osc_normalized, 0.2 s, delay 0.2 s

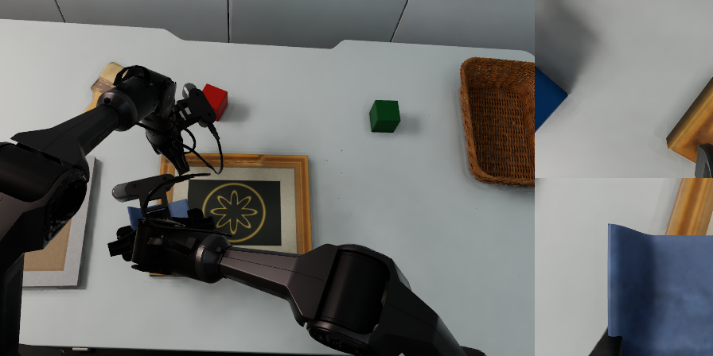R 253 135 74, 37 13 -92, 30 -96 -1, 88. L 427 146 47, 6 3 -100, -86 -50 -7, 0. Camera 3 1 852, 42 -5 -91, 0 -100 6

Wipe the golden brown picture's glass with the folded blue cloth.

[-0.003, -0.001, -0.001, 0.000, 0.000, 0.000, 0.08, 0.000, 0.000, 0.000, 0.000, 0.000, 0.000, 1.00]
